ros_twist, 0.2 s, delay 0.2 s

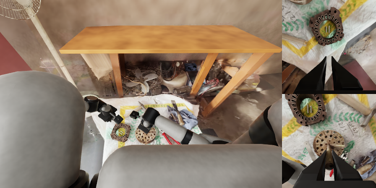R 390 35 113, 19 14 -97, 85 -52 9, 15. L 439 259 125, 1 0 -100, -82 58 -1, 13. Base. Camera 62 60 761, 70 -1 -72, -1 -100 0

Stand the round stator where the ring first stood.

right_twist: {linear: {x: 0.040, y: 0.055, z: 0.063}, angular: {x: 0.14, y: -0.13, z: 0.03}}
right_gripper: {position: 0.062}
left_twist: {linear: {x: 0.000, y: 0.000, z: 0.000}, angular: {x: 0.00, y: 0.00, z: 0.00}}
left_gripper: {position: 0.013}
cmd_vel: {linear: {x: 0.000, y: 0.000}, angular: {z: 0.00}}
